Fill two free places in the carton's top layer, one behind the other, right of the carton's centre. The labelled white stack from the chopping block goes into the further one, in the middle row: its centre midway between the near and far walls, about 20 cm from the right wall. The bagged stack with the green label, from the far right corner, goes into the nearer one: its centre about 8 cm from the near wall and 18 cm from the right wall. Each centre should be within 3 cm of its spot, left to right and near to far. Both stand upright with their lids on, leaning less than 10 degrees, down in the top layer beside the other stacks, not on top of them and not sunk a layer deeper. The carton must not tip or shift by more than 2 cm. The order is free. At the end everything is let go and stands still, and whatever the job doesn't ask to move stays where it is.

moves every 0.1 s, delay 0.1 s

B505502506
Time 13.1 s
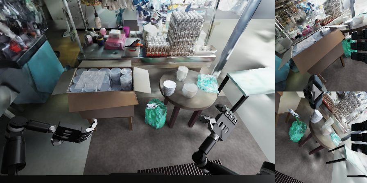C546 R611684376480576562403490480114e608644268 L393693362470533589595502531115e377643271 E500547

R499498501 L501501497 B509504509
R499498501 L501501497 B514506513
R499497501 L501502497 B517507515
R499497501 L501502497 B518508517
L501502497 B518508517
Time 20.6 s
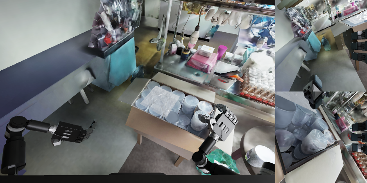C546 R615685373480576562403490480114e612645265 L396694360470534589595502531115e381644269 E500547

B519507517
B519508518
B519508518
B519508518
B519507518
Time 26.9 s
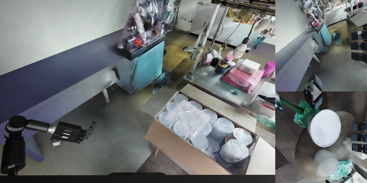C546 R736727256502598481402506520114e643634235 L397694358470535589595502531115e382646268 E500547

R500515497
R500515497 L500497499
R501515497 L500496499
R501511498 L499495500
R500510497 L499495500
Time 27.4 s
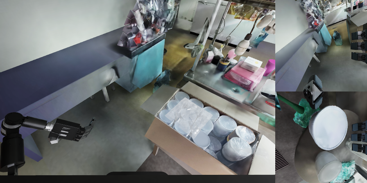C546 R736727251502598481402506521114e642634232 L398687359471535589595502530115e382645271 E500547

R501510495 L500494499
R501508496 L500496499
R501505495 L499496499
R501503494 L499495500
R503502495500500500494 L500496500
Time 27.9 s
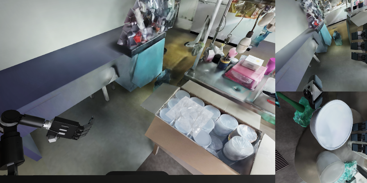C547 R739727248502598481402506520114e645635230 L399684354470535589595502531115e384646266 E500547

R503501497500500500494 L500496499
R505501498499500500492 L500498499
R506500500500500500490 L500498500
R506501501500500500490
R506501501500500500489
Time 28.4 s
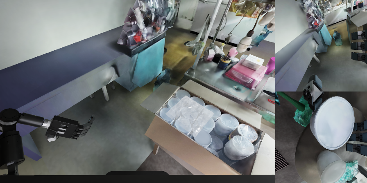C546 R735730248501598482402505522094e641638232 L395685359471535589595502530115e379650272 E500547

R504501500
R503501500
hold
R501495500
R501489500
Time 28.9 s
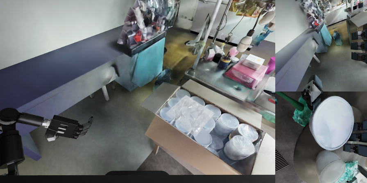C546 R737729248500598481402505522088e642637232 L395684359471535589595502530115e379649273 E500547

R500485500
R500486500
R500492500
R500497500 L500503499
L500504499
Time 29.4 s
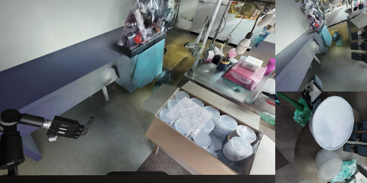C546 R744725253501598481402505520088e649633236 L400682360470534589595502532115e386646272 E500547

L500504500
L499503500
hold
hold
hold
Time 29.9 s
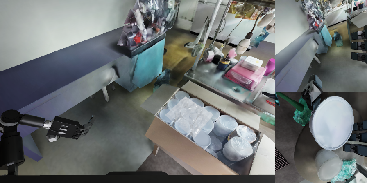C546 R744724253501598482402505520088e649632236 L400683360470534589595502532115e386646272 E500547

hold
R501498501500499499500e501499499
R502495504499497499500e505495496
R504490507499494498500e510490491
R506483509499491497500e515486489
R506479512499489496500e519480486
R505474515499486496500e522475484
